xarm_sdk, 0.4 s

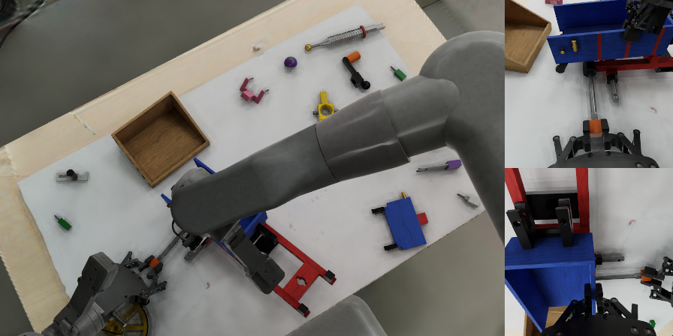R 401 29 93, 11 3 -99, -34 94 -1, 5. L 408 141 21, 24 -83 -49, -93 -34 12, 14. Camera 189 64 1038, 27 -16 -95, -51 -86 0
right.set_servo_cartesian([400.5, 28.9, 92.9, -179.6, 6.6, -160.3])
right.set_gripper_position(59)
left.set_servo_cartesian([408.4, 141.4, 21.3, 166.8, -59.5, -58.5])
left.set_gripper_position(167)

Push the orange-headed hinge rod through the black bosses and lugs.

right.set_gripper_position(0)
left.set_servo_cartesian([412.1, 127.9, 21.3, 166.5, -59.5, -58.3])
left.set_gripper_position(0)
